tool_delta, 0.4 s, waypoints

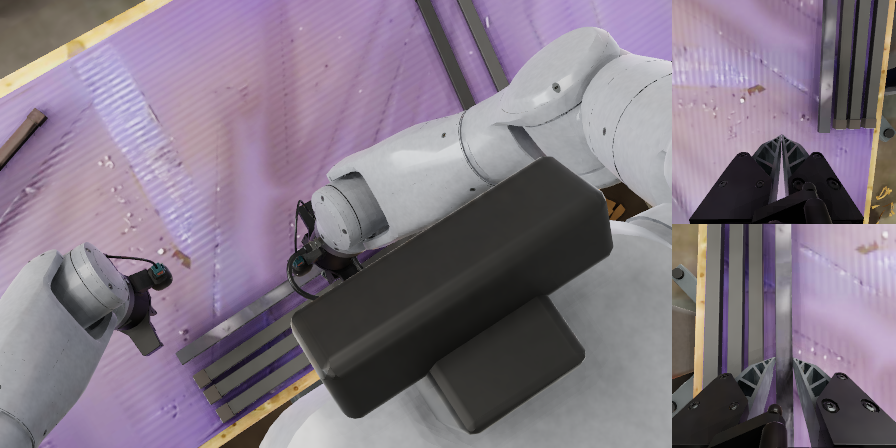R -23 1115 166, -22 97 -14, -55 -1 84, 20. L -264 1063 98, 7 100 5, 56 0 -83, 0. Camera 1147, 0 98 20, 100 0 0

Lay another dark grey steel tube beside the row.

R495494515501500500480 L500500500500500500500
